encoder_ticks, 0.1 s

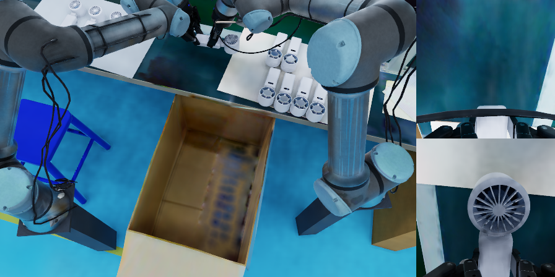R joints 113 -61 92 -132 -78 -46, 562 -66 103, 9 27 -96, -94 34 0, 42. L joints 45 -49 73 -125 -113 64, 579 -16 99, -14 -40 -91, 94 -34 0, 41. Camera -294 8 1061, 43 -3 -90, -8 -100 -1
3336,1351,3092,546,1162,1530,42,2565,1496,2879,623,768,2771,41

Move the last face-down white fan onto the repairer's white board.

3336,1349,3092,549,1162,1531,82,2565,1496,2879,623,768,2771,1
